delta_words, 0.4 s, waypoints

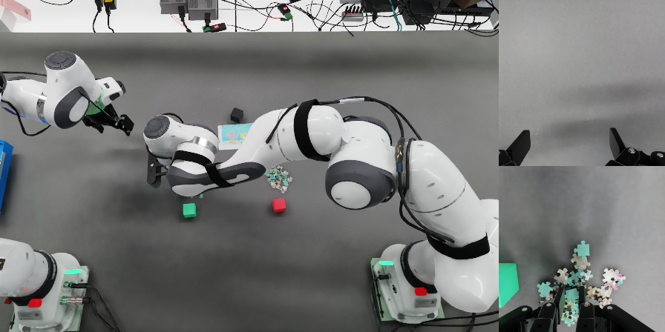R -175 1000 364, 10 99 -5, -12 6 99, 20. L -439 941 527, 0 100 0, 99 0 -11, 89. Camera 1024, 2 92 40, 100 -2 0

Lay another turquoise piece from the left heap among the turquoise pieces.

R right 16 up 35 away 3 tipaway 0 close 2 L right 0 tipaway 0 close 1
